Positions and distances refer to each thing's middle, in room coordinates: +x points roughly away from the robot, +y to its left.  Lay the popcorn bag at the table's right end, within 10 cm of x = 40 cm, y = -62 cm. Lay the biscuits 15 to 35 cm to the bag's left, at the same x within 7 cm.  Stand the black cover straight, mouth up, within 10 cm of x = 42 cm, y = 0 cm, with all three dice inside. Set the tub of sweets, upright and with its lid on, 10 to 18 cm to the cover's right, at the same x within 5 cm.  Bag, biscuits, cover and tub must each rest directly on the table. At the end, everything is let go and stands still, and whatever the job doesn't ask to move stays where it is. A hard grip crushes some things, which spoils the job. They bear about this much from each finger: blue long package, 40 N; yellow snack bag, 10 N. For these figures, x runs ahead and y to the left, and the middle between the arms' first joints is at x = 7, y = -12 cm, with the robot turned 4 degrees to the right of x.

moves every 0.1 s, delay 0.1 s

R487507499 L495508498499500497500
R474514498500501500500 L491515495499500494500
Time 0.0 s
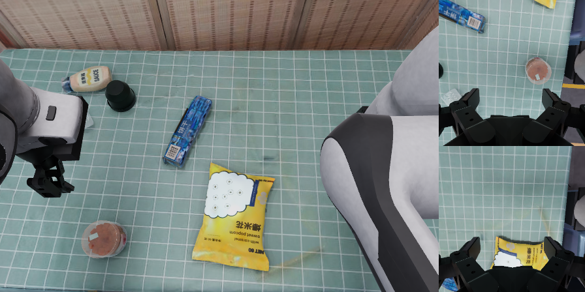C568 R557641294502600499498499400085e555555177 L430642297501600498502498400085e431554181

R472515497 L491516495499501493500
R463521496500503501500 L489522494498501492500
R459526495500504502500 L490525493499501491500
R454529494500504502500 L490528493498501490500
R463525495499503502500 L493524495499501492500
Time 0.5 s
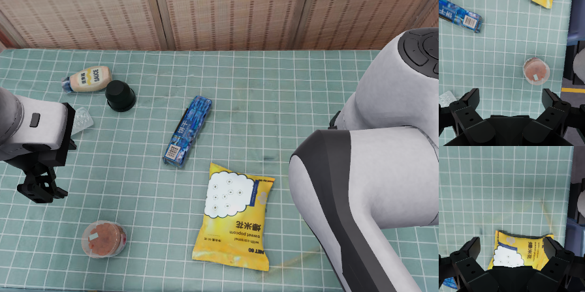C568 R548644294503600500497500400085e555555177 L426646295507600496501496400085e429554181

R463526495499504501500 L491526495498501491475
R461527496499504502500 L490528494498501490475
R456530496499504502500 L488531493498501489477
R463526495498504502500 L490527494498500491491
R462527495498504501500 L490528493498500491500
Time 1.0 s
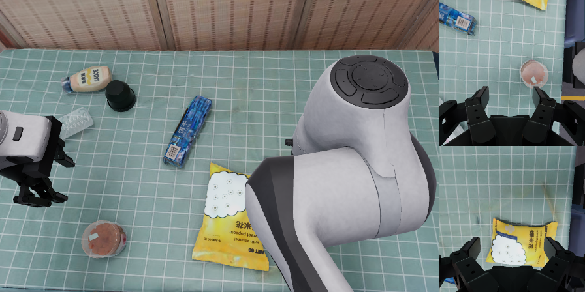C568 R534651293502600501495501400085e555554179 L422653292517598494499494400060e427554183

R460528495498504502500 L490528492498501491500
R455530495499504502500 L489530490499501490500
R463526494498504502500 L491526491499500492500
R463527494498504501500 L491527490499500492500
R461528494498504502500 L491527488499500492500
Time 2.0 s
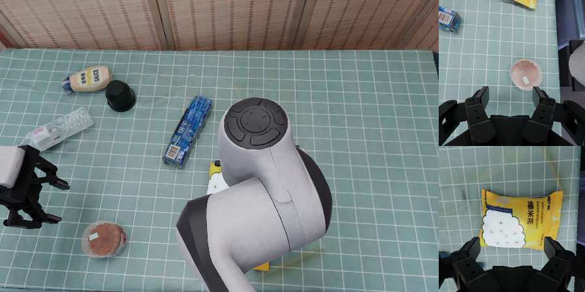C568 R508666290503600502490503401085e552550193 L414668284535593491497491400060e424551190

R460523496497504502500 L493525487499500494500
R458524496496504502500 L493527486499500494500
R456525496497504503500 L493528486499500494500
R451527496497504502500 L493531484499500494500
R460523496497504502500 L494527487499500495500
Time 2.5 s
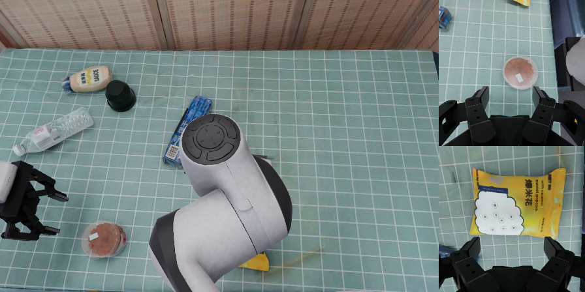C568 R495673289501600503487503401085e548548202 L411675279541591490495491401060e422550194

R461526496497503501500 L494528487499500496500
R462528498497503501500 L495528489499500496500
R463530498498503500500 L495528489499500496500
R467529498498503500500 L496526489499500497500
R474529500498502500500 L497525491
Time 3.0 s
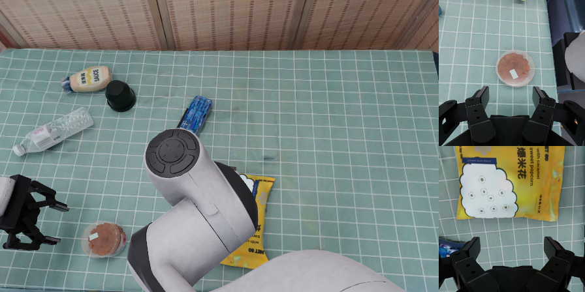C568 R482680286500600502485502401085e544548214 L409683275545589489495490401060e421549201

R482527501 L499523493499500498500
R487525502 L500521495
R490523502 L501519496
R491520502 L501517496
R491518501 L501516497
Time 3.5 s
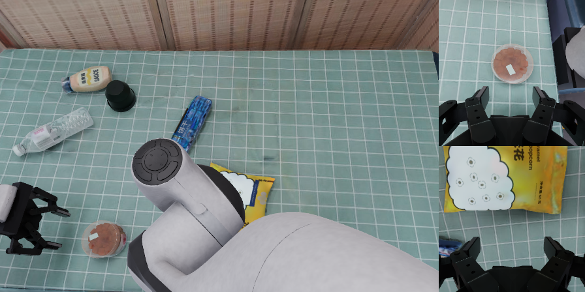C568 R478687286500600501484501401085e542549224 L408687274546588488495490401060e420548206

R492516501 L501515497
R492516501 L502515497500500498500
R492516501499502500500 L502515496
R493514501 L501513496
R495511501 L501512497
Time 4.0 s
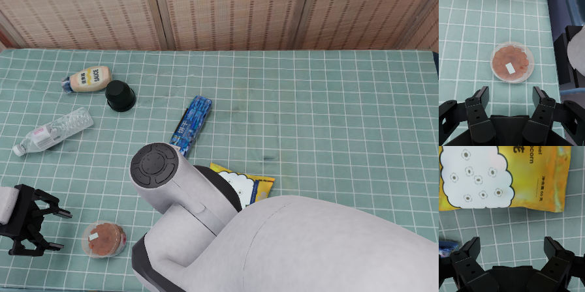C568 R476690286501600501484502401085e541550229 L408690273547588488495490401060e419548209

R496509501 L501510498
R497507502 L502509499
R497506502 L502508499
R497506502 L502508498
R497506501 L501507498
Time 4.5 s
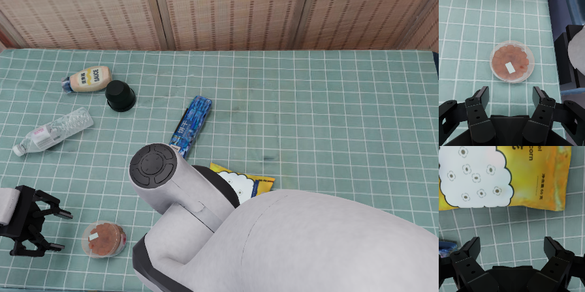C568 R476691286501600501483501401085e540550231 L408691273547587489495490401060e419548211

R498505500 L501506498
R499503500 L500503498
hold
hold
L501498501
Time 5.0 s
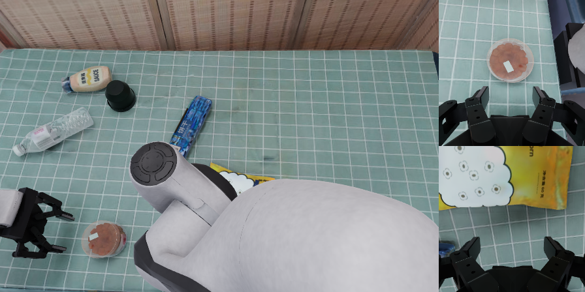C568 R475693287500600500482500402085e540551234 L408693272547587488494489401060e419548214

L501498501
L501498501
L501498501
L501498501
L501498501
L501498501
L501498501
R501513501 L500507500
R501527502500501500500 L500517499
R500537502 L500524497
R499545499497502501500 L498530494
R498543497496502501500 L496531492496502501500
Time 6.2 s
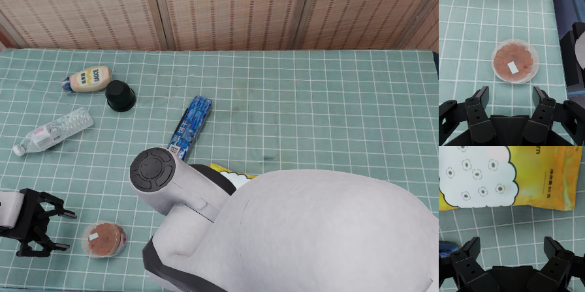C568 R475697288501600503482504402085e540552238 L409695274548587492496493400060e418548216

R496537496496501501500 L494529492495502502500
R497529497 L494526493495502502500
R499522499 L493522496496502502500
R506516499 L495518498497502501500
R511512499 L497515500497502501500
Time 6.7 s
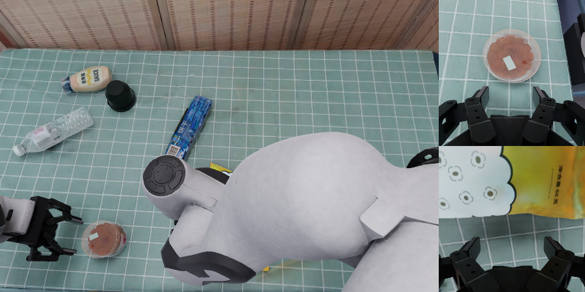C568 R477708287501600500481500402085e538557248 L409703271548587491496492400060e419549228

R517509497500499500500 L500513500497502501500
R523508495500498500500 L503512500497502501500
R532506493500495500500 L506510500497502501500
R539504494500492500500 L508509499497502501500
R546501496500489500500 L510508499497502501500
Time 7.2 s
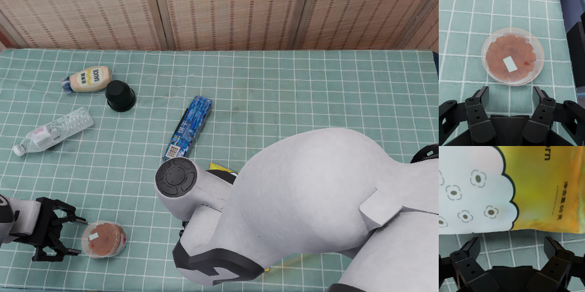C568 R482710286500600500482500402085e539557249 L411705272548587491496492400060e420549232

R551498498501488500500 L512508498497501501500
R553496498501488500500 L515507498497501502500
R552496496501489500500 L517507498497501502500
R551496495501489500500 L520506501497501501500
R549496495501490500500 L523505504
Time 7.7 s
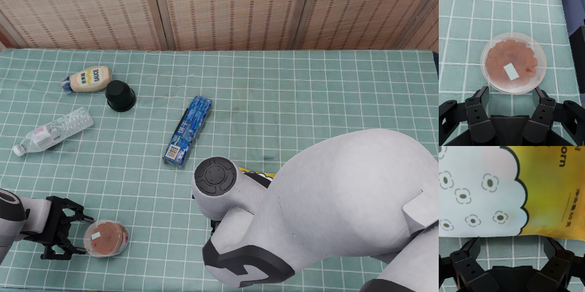C568 R500711287500600500495500400085e544555247 L417706272548587490494492401060e421549233

R549496496501491500500 L527504507
R548496497501492500500 L529504509497499502500
R548496497501493500500 L532504510497499502500
R548496498500494500500 L534503510497499502500
R548497498500495500500 L534503510497499501500
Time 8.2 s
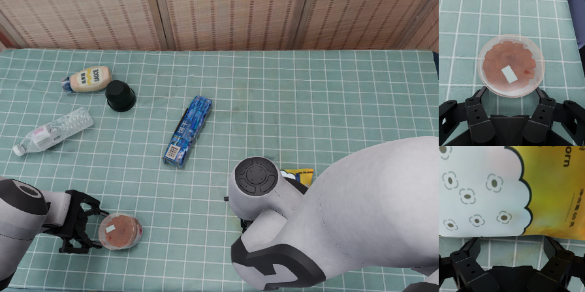C568 R516711287500600500504500400085e549553243 L427706277548587490494492401060e424549235

R548497499501495500500 L534503511497499501500
R547498499501495500500 L534503511497499501500
R548498499501496500500 L534504511498498501500
R549498500501496500500 L534504512498497502500
R549498500501497500500 L534504513498496502500
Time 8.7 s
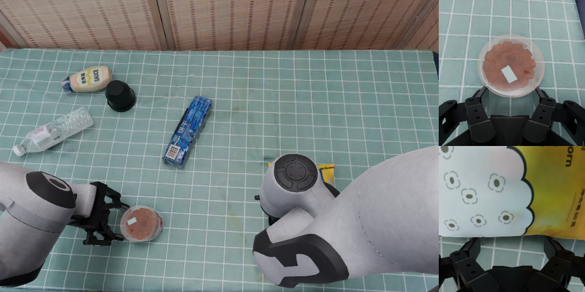C568 R530711288500600500509500400085e554552241 L438706281549587491495493400060e428549235

R549499500 L534505513498495502500
R548499500501497500500 L535505514499494501500
R548499500 L535505514500494501500
R548499501500497500500 L535506515500493501500
R548499501 L535507515500493501500
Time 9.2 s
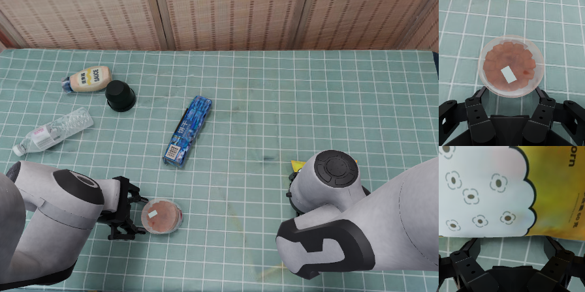C568 R546711290500600500511500401085e558551241 L451706285549587497502495400060e432549236

R547499501 L536507516500494501500
R547499501500498500500 L536508516500494501500
R546500503 L536509517501494501500
R546499505 L537509517501495502500
R546500506500498500500 L537509517501496502500
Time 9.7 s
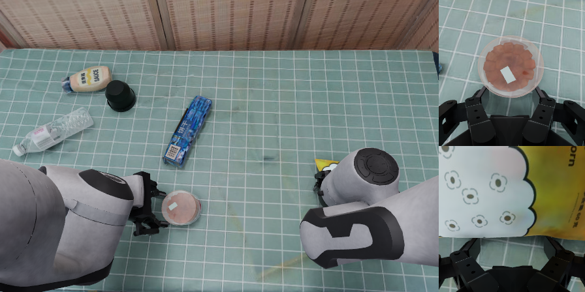C568 R564711291500600500513500401085e564551240 L464706289548587506514499401060e438550237

R533500505 L528509513
R530501504 L526509513500499501500
R527503503 L524509513499499500500
R526504502 L524508513500498500500
R521504501498498501500 L520508512
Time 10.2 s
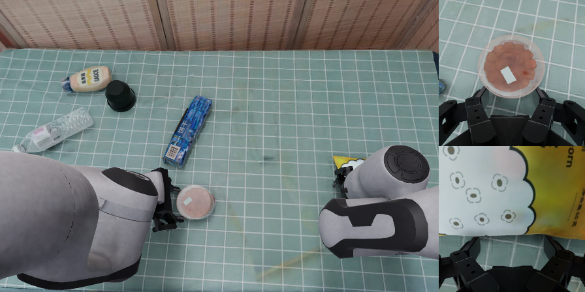C568 R575710294501600502513502401085e567551239 L472706292548588509517500402060e442551239

R519505501498498502500 L519508510
R517506500497498502500 L517508510
R516507500497499502500 L517508509
R514507501497499502500 L517508509
R513507501497499502500 L517508508
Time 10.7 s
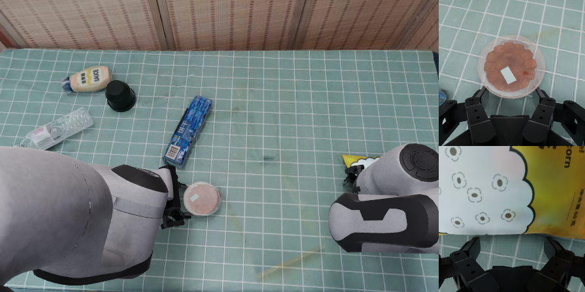C568 R580710294502600502514502401085e568551239 L475706294547588510518501402060e444551240

R513507501497499502500 L517508508
R514507500498499502500 L517508508499499501500
R512507500498499502500 L515508507
R509507499498499502500 L513507506
R507507499497499502500 L511507506
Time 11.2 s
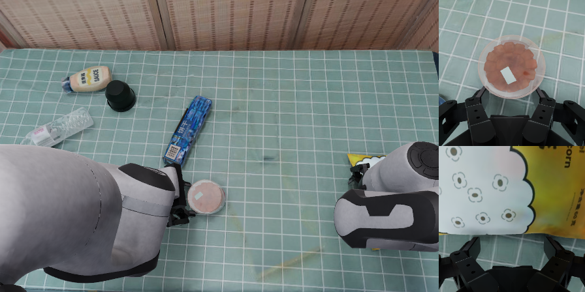C568 R584710295502600502514502401085e570552239 L478707295547588511518502402060e445552241

R505507499497499502500 L510507505
R505507499497499502500 L510507505
R504507498498499502500 L510507505
R503506499498499502500 L509507505
R501505499 L506506503
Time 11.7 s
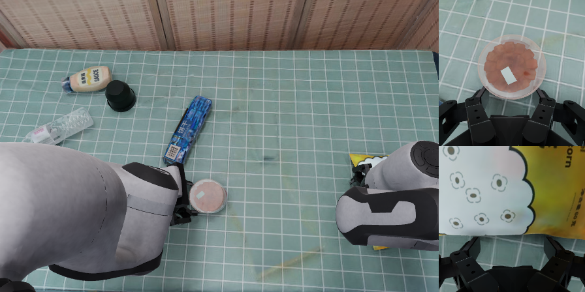C568 R585710295501600501514501401085e571552240 L479707296547588510518502402060e446552242

R500503500e506502502 L503504502
hold
hold
L499496499
R500498500 L499496499
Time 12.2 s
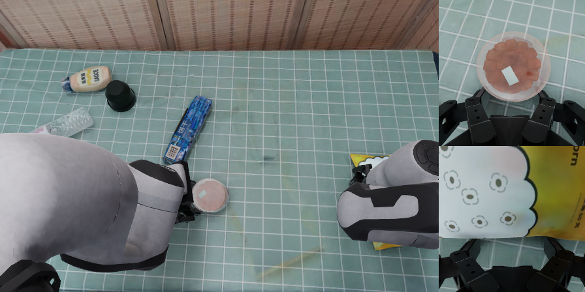C568 R585712295499600500514500401085e572553241 L481709297546588509519500402060e448554244

R500498499 L499496499
L499496499
L499496499
L499496499
L499496499
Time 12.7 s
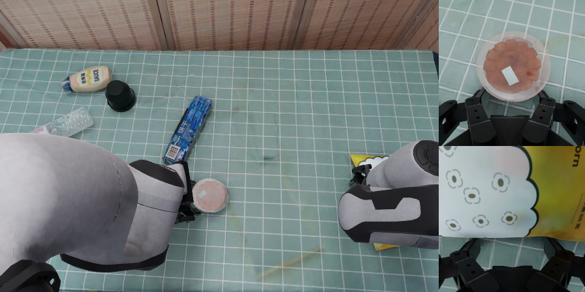C568 R585712295500600500516500401085e573553241 L481709297546588509519500402060e448554244

L499496499
L499496499
L499496499
L499496499
L499497498
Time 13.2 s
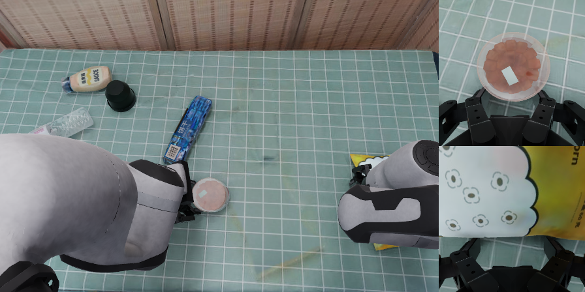C568 R585712295500600500514500401085e573553241 L481709297546588509519501402060e448554244

L499498498
hold
hold
hold
hold
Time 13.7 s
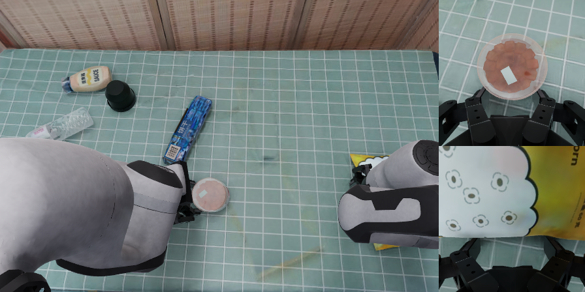C568 R585712295500600500514500401085e572553240 L481708296547588510519501402060e447553243

hold
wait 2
R490488498 L492492499
R481476497 L485482497
R480454496 L482465497
R486435494 L482449497
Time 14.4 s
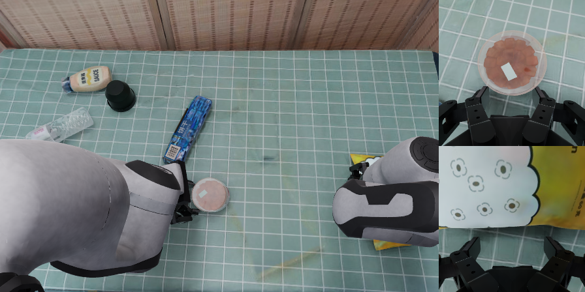C568 R581709295499600499513500401085e568552237 L479707296546589508519500402060e445552240

R484427498501494498500 L481440504502502499525
R477425504503492497500 L479437510503503500525
R465446513504489498500 L478449516503504501523
R456468518504487500500 L479462518502505501512
R452487521503486502500 L479475519501506503500
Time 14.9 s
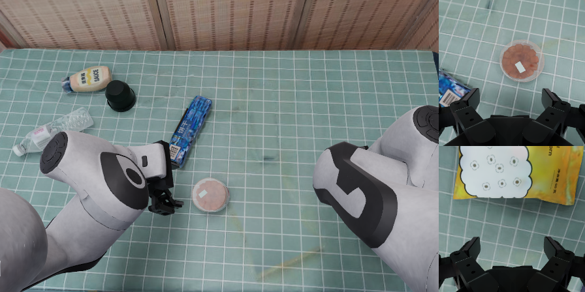C568 R574686297503600499519498402085e543548214 L471688301544590508515502401084e432547223

R463500517501490505500 L485488514499505503500
R462503520500490506500 L485495520499506504500
R459503525500490506500 L485498527499508504500
R451504531500488507500 L481498535499509505500
R457505527499491507500 L484502531498506504500
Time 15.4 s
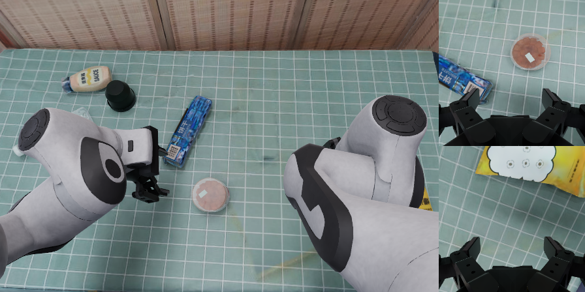C568 R562683301506600501533499406085e539549210 L465682306540591508508505400085e429547218

R455506528499491507500 L483506534498506505500
R454506529499490507500 L481509535497507506500
R449506531499488506500 L479510539497509507500
R458506527499491505500 L483510533497507506500
R456507527498491505500 L482511535497508506500
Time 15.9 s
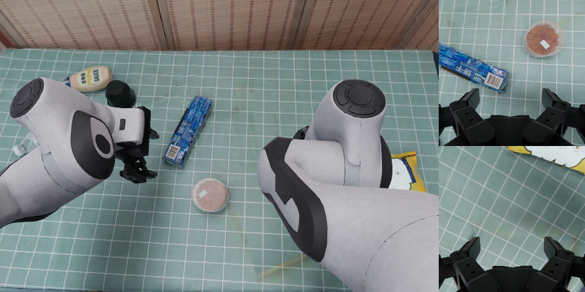C568 R548682308505600501546499411085e541548215 L458680316535593507500507400085e430547223

R455507528498490505500 L480511536497509507500
R450507531498488506500 L478510539497510507500
R458506527498491506500 L481510534497508506500
R456506527498491507500 L480510535498508506500
R454506528498490506500 L479511536498509506500
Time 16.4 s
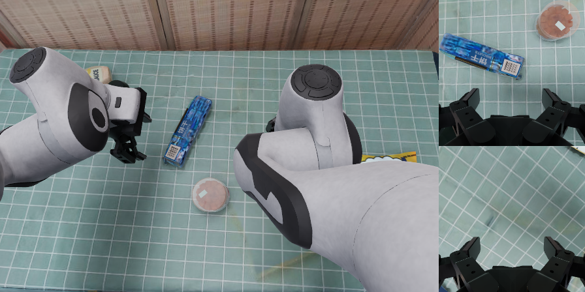C568 R535682315505600502558499418085e544548223 L452679328528596504492507401085e432548232

R449506530498488506500 L477510539498511507500
R456506525498491506500 L481510533498509505500
R454507525497491507500 L480511535498510506500
R453507527497490506500 L478511536498511506500
R448507529497489506500 L475511539498512507500
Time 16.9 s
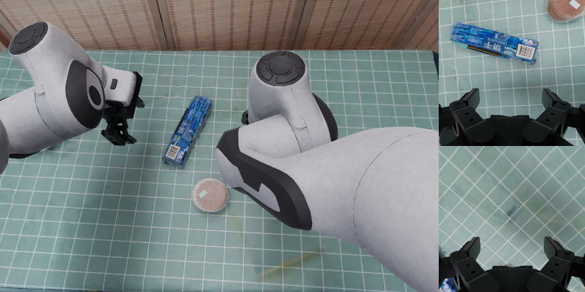C568 R523682322505600503567499426085e548549231 L446679337523597504485507401085e433550238

R455507525496492506500 L479511533497510505500
R453508525496491507500 L479512535497510506500
R453508526496490506500 L478512536498510506500
R449508529496489505500 L476511540498511507500
R458508524496492505500 L480512533498510506500
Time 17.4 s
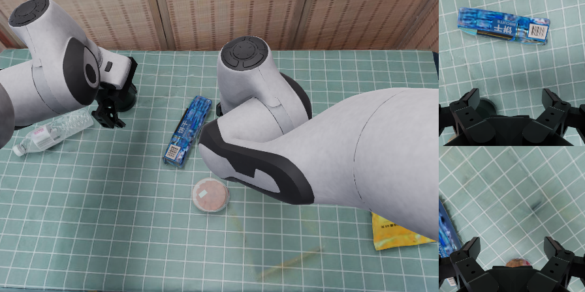C568 R510682329505600503576499435085e553552242 L439678347516599503476507403085e434553246

R456509526496491505500 L479512534497510506500
R456511527496490505500 L478513536497511507500
R452511530496489505500 L475513539498512507500
R460512525496492505500 L479513533498510506500
R458514526496492505500 L479516533498509506500
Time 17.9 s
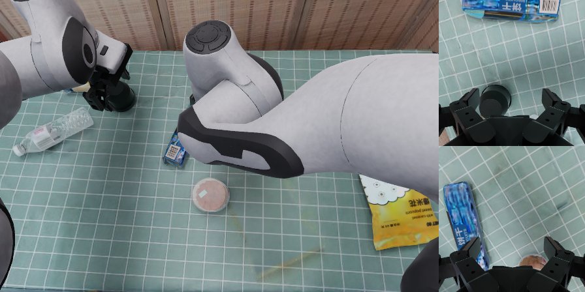C568 R495681336503600503585499447085e554557253 L432678359509600503467506406085e435557254

R459515526496491504500 L480518532497510506500
R458515527496490503500 L480519532497510506500
R460515525496491503500 L481519530497509505500
R466521521496492504500 L484523526497508504500
R473525518496494504500 L487525520497507503500
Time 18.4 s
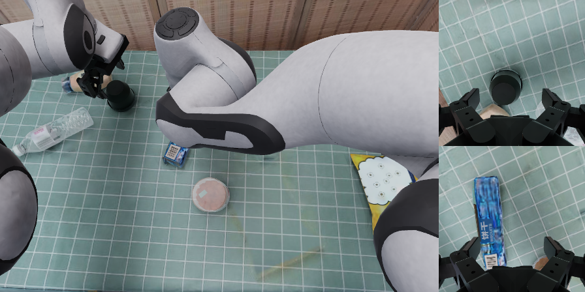C568 R484681342503600503589499455085e553562262 L427679366504600503461504408085e435560260

R480527515496495503500 L489525516497506503500
R484527513496495503500 L491524514497506503500
R485524512497496503500 L492522513498506503500
R485522511497496503500 L492520513498506502500
R486521511497496503500 L492520513498505502500
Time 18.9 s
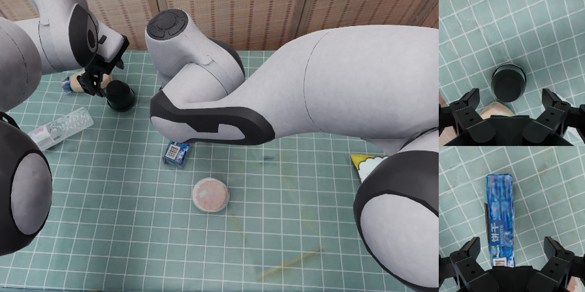C568 R479686344502600502591499458085e551567268 L425683369502600501458502409085e436563265

R486520511497496503500 L492520513499505502500
R486520511497496502500 L493520512499505502500
R488518510497496502500 L494518511499505502500
R490517508497497502500 L494517511499505502500
R491515507497497503500 L495515511499504501500
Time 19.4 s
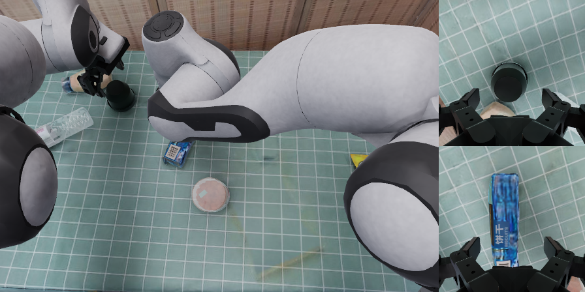C568 R477688345502600502592499460085e550569270 L424685370501600501457501410085e436565267

R492514507497497502500 L495514510499504501500
R493514507498497502500 L495514510499504501500
R493514507498497502500 L495514509499504501500
R493513506497498502500 L496513508499503501500
R494511504498498502500 L498511506
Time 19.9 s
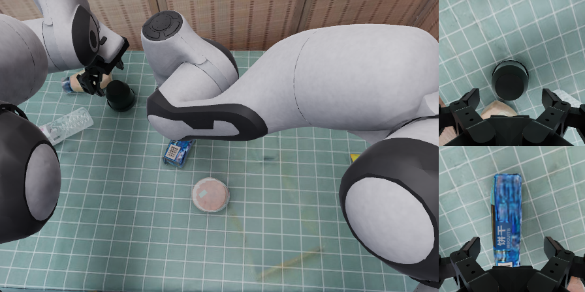C568 R476690347501600501592499461085e550571272 L423688372500600500455501411085e436566269

R496507502 L500506504
R498502500 L501501502
R500498500 L501497500
R501495499 L501495498
R501495499 L500496497
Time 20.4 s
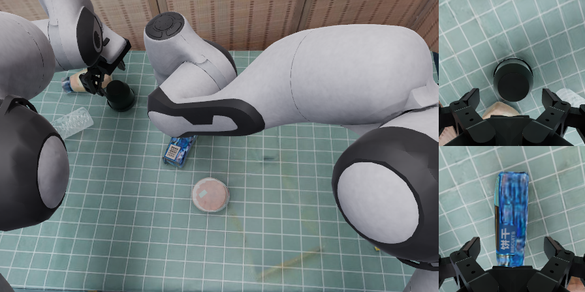C568 R475693348500600500593500462085e550574274 L423690374500600500454500411085e436569271

R502496498 L500496496
R502496498 L500497496
R502496498 L501497496
R502497498 L501497496
R502498497 L501497496
R502499496 L501497496
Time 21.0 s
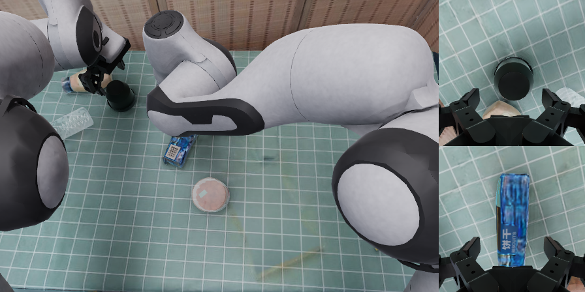C568 R475692348500600500593500462085e550574274 L423690374500600500454500411085e436569271

R502501496 L501498495
R502501496 L501500495
R502501497 L501501495
R501501498 L501501497
hold
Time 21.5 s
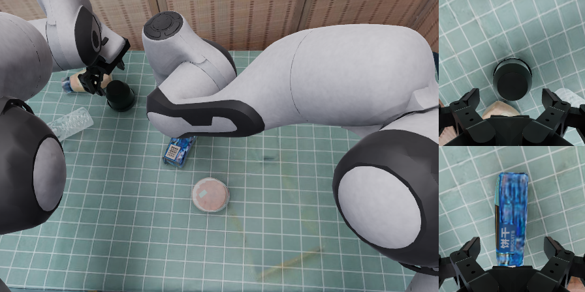C568 R475692347500600500593500463085e550573273 L423689373500600500454500411085e436568270

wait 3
R500510501500502501500 L499512501
R499521501 L499524500
R498531502500503501500 L499534500
R495539502500504501500 L498542502
R492540503500504501500 L498540505
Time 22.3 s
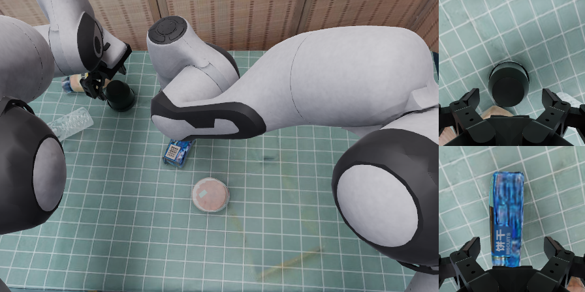C568 R477695347501600500592499462085e550574274 L423693371500600499454499411085e436568271

R490538504500503501500 L498536508
R489532505 L498529510
R490526507 L498525510
R490521509 L499518511
R490519510 L499515510
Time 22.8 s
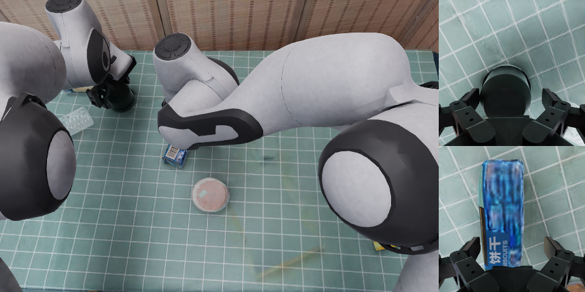C568 R477705345500600498592499460085e548578277 L423702370499600499454498411085e436572274

R490515510 L499512511
R490513510 L499511511
R490511510502501501460 L499511511502500499460
R490510511502501501460 L499511511502500499460
R490510510502501501460 L499510510501500499460
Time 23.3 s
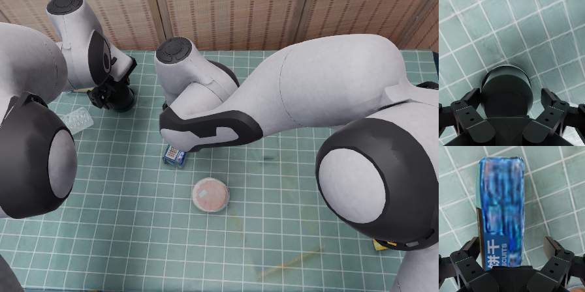C568 R477707345500600499592499460077e548579278 L423703370499600499454499411076e436572275

R492510508501501500460 L499508508501500499460
R494510505500501500460 L500507507500500499460e500507507
R496510503500501500460 L500507507500500499460
R497509502499501500460 L500507506
R498509501 L500507505
